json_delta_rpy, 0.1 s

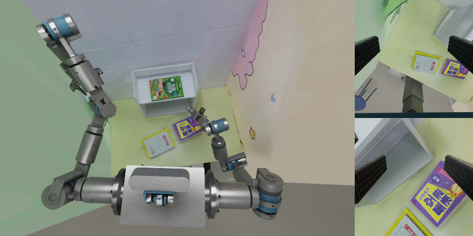R 481 -133 264, 59 11 -80, -37 -84 -39, 80. L 462 389 557, 0 2 -100, 66 -75 -2, 91. Camera 55 -48 1349, 32 2 -95, 4 -100 -1

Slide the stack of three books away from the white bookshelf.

{"right": {"position": {"x": 0.9, "y": -1.8, "z": -14.3}, "rotation": {"roll": -3.2, "pitch": 3.7, "yaw": 4.1}, "grip": 0.86}}
